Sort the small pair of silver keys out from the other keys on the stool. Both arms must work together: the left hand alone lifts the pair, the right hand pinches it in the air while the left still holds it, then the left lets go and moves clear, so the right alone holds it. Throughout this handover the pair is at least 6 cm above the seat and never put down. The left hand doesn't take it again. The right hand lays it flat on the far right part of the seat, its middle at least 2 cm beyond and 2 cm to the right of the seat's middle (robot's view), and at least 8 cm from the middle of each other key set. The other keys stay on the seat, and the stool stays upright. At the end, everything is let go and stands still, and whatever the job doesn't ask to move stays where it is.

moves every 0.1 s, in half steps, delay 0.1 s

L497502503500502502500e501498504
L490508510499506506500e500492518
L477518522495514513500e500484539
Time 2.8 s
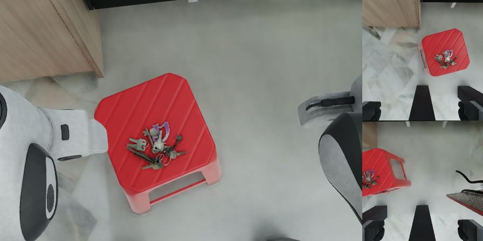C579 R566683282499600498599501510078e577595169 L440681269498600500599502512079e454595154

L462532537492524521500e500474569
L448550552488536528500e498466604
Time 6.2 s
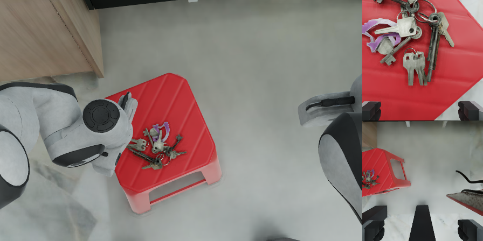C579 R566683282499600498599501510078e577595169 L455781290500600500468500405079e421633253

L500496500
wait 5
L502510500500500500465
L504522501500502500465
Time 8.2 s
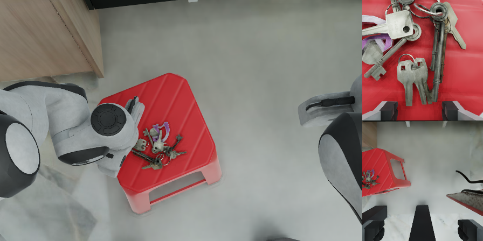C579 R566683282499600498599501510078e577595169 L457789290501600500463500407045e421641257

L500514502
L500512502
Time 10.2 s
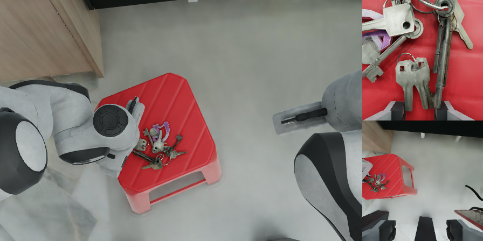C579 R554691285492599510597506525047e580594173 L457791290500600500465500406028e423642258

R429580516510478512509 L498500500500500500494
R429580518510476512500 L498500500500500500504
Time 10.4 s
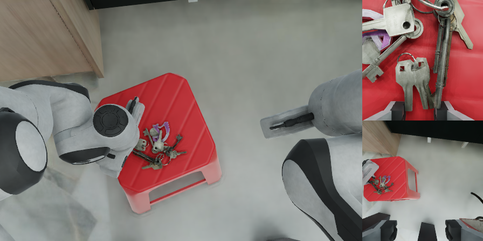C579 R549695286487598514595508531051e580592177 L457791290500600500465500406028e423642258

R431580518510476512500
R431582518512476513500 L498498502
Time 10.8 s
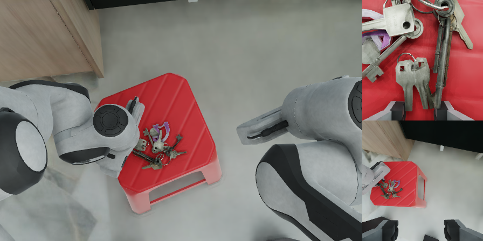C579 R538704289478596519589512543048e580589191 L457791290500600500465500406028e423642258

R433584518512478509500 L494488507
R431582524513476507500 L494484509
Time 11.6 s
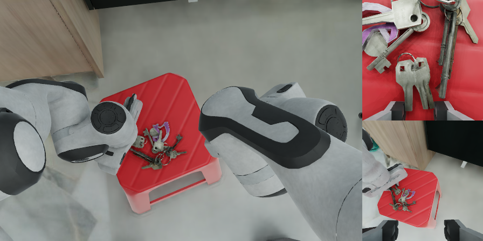C579 R519721291461588525576516563048e561591216 L456790292500600501466501406028e422642258

R410596540519474506500 L500434502
R416594537517476506500 L498424500498500502500
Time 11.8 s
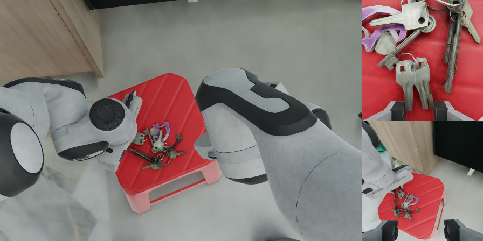C579 R512726293455585526571516569048e553594221 L456788294501600502466502406028e422640257

R421590536517478506500 L498418500
R425582533517478506500 L498416500
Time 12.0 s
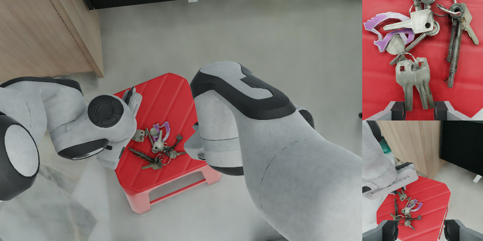C579 R506732295451583527566515574048e545598224 L457785296501600502466503406028e421638256

R427580534517478506500 L502416502495500503500
R427578534517478508500 L505418505495500503500
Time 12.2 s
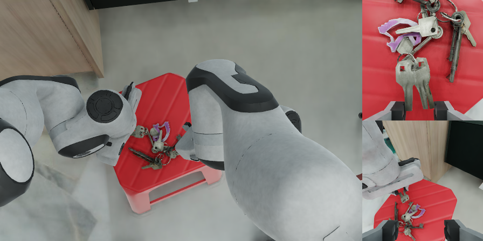C579 R500737296448581527561513578048e539602227 L457780298501600503467503406028e421634254

R430578532517478508500 L507424504493502503500
R432578533519478508500 L511430506493502503500
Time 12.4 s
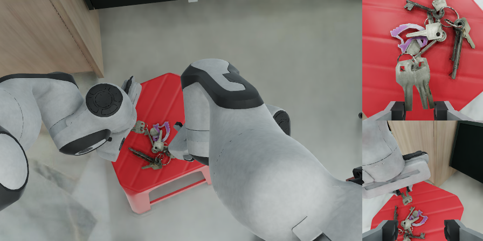C579 R495741298444578527556512582048e534605229 L458776300501600503468503405028e421631252

R436576529517480508500 L513440507493502503500
R443570527515482507500 L513448505493502503500
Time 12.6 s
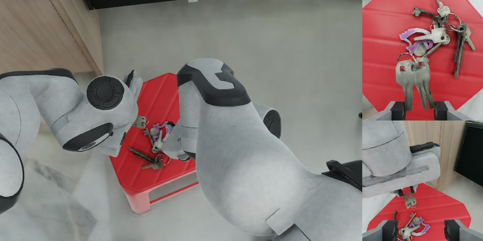C579 R490746299440575527551510586048e529610231 L459772302501600503468503405028e421629251

R450562524513486505500 L510456502493502503500
R465546519512490502500 L505464495495504503500
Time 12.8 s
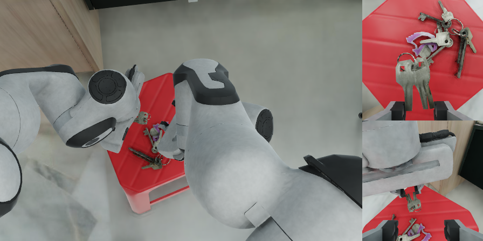C579 R486750301437573526546509588048e525613233 L460769304501600502469503405028e421628250

R470538516511490504500 L503470497495504503500
R473532513511488506500 L503474497495504503500
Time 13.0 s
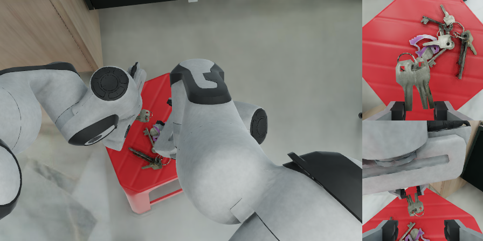C579 R483753302435572526544507590048e522616234 L461768305501600503469503405028e421627250

R475530513513488507500 L502474498493502503500
R479530512511488506500 L502474500495502503500
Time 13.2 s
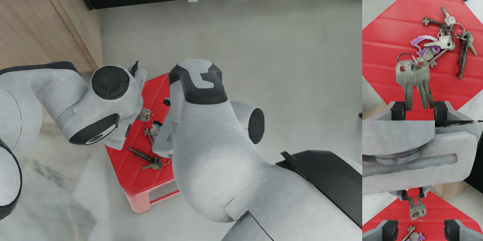C579 R481754302433570525541506591048e521618235 L462768305501600502469503405028e421627250

R485528513511490504500 L502476500495502503500
R486528516509490506500 L502476498495504503500
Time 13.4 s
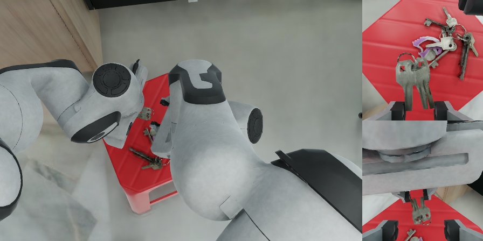C579 R479755302431568525538504593048e520619235 L462767306501600502469503405028e421627250

R486528516511490506500 L502478498495502503500
R486528516511490506500 L502478498493504503500
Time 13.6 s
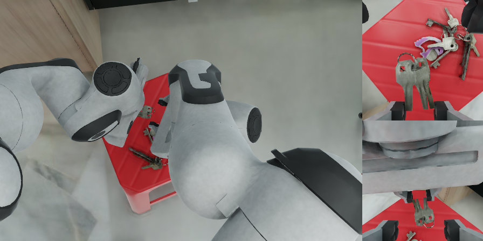C579 R478756302430567524535503594048e519620235 L463767307501600503469503405028e421627250

R491524514507494504500 L501480496493504503500
R495520513505498503500 L499482494493504503500
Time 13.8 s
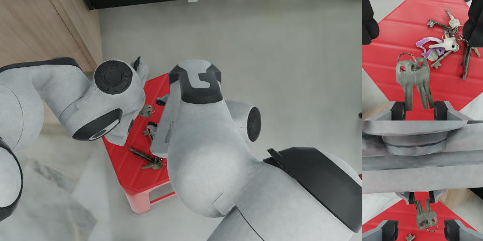C579 R477757302428566523532502595048e519622236 L463766308501600502469503405028e422627250

R499516514 L500484492496504501500
R499514512 L498484489496504501500
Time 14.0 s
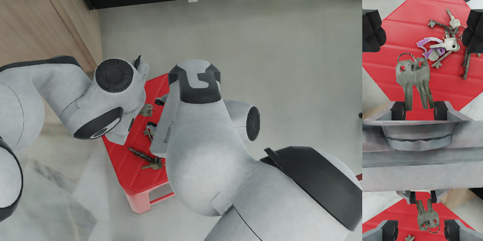C579 R477757303428565523532502595048e518622236 L463766308501600502469502405028e422627250

R501514513 L498484489496504501500
R502514511 L498484489
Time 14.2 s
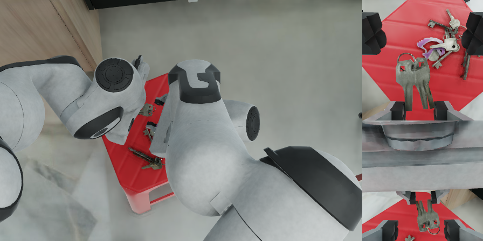C579 R477757303428565523532501595048e518622236 L463766308501600502469502405028e422627250

R502514511 L496486489
R501512506 L496488489
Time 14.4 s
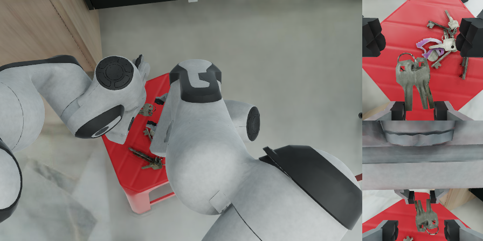C579 R477758303427565524532501595048e518623237 L463765308500600501468501405028e422626249

R499506504 L496494489
L498496491
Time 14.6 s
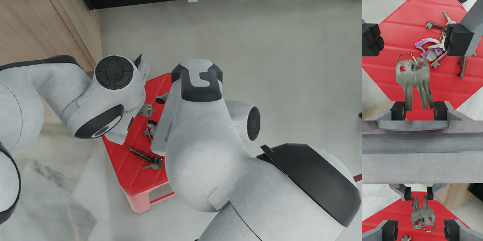C579 R477759304427564524532501595048e517624237 L463764307500600501468501405028e422625249

L501500496
R498496498
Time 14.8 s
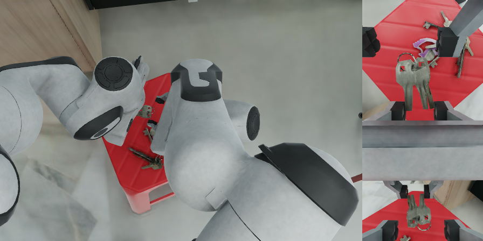C579 R477760304427564524532500595048e517625237 L463764306500600500467500405028e422625248

R500496498 L502502502
R501496496 L502502502
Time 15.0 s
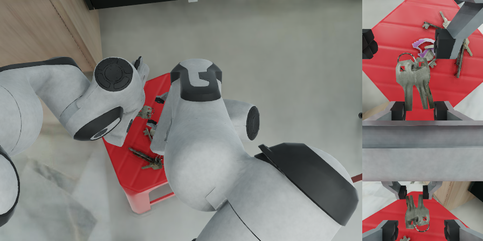C579 R477760304427564524532500595048e517625238 L463764306500600500467500405028e422625248

R501496496 L502502502
R501496496 L502502502
R501496496 L502502502
R501496496 L502502502
R501496496 L502502502
R501496496 L502502502
R501496496e523490519 L502502502
R501496496e543484540 L502502502
R502496498 L502502502
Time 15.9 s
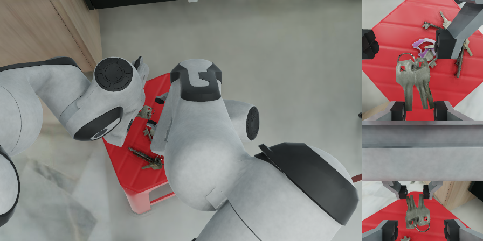C579 R477760304427565524532500595048e518625238 L463764306500600500467500405028e422625248

R503490507 L502502502
R502488511
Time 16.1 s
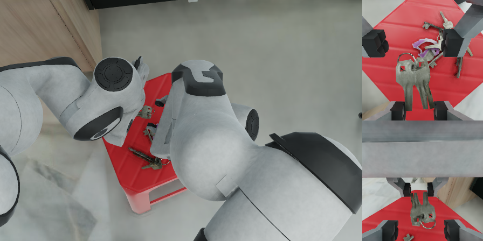C579 R477760303427564524532501595048e520624241 L463764306500600500467500405028e422625248

R499494504
R495502495
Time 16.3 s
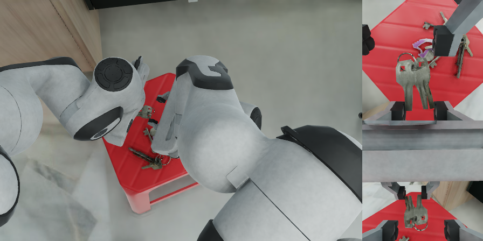C579 R477759305427563526533500594048e522623242 L463764306500600500467500405028e422625248

R494506491
R497506495
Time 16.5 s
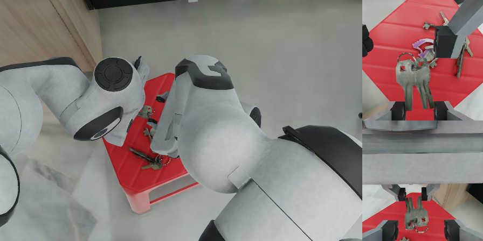C579 R477758304427564525533500594048e523622242 L463764306500600500467500405028e422625248

R500506500
R502504502
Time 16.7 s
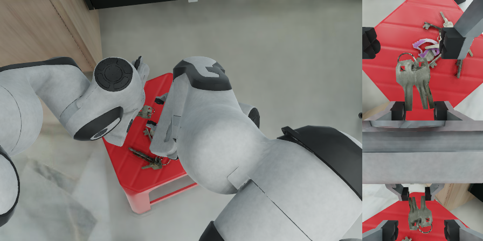C579 R476759304427564524532500595048e523622242 L463764306500600500467500405028e422625248

R503504505
R503504505
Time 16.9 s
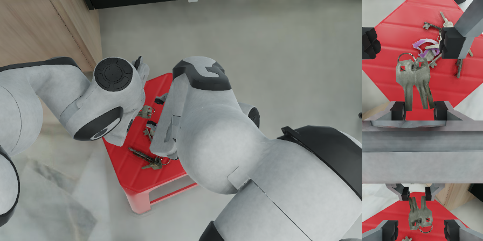C579 R476759304427564524532500595048e523622242 L463764306500600500467500405028e422625248

R501504504
R502504502
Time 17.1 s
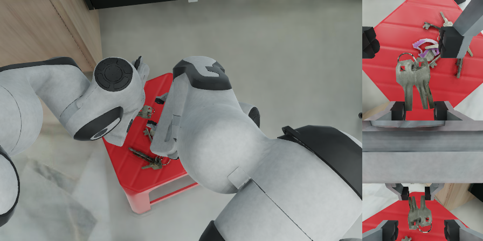C579 R477759304427564524532500595048e523622242 L463764306500600500467500405028e422625248

hold
R500504500
